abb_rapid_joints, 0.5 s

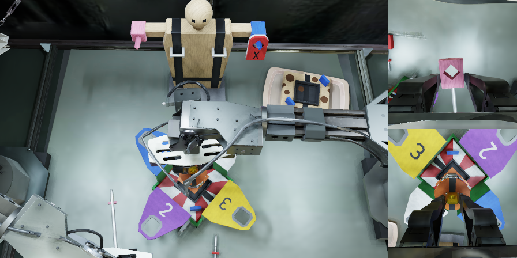R joints -4 30 -27 0 87 81, 23 30 149, 0 -2 -100, -11 99 -2, 19. L joints -29 2 16 -1 72 55, -161 163 141, 1 2 -100, -10 99 2, 37. Camera -176 27 808, 40 0 -92, 2 -100 0
T_ROB_R: MoveAbsJ [-3.9,29.8,-26.6,-0.1,86.9,81.1], vmax, fine, tool0;
T_ROB_R: g_MoveTo 19.0;
T_ROB_L: MoveAbsJ [-28.6,2.3,16.5,-0.7,72.2,55.0], vmax, fine, tool0;
T_ROB_L: g_MoveTo 36.6;

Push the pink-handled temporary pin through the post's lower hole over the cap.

T_ROB_R: MoveAbsJ [-3.7,29.8,-21.6,-0.1,81.0,80.8], vmax, fine, tool0;
T_ROB_R: g_MoveTo 0.0;
T_ROB_L: g_MoveTo 0.0;
